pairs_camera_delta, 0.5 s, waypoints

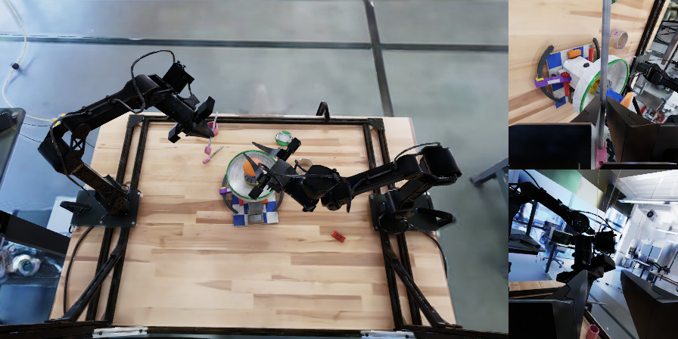R -7 -47 762, -77 -63 12, 63 -78 0, 30. L -135 -105 929, 69 50 52, 72 -40 -56, 6. Camera 1024, 1 -42 -91

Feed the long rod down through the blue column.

R: grip=-1 | L: position x=+19 y=+3 z=-26 rotation rx=-10.3 ry=-0.5 rz=-4.6 grip=-6
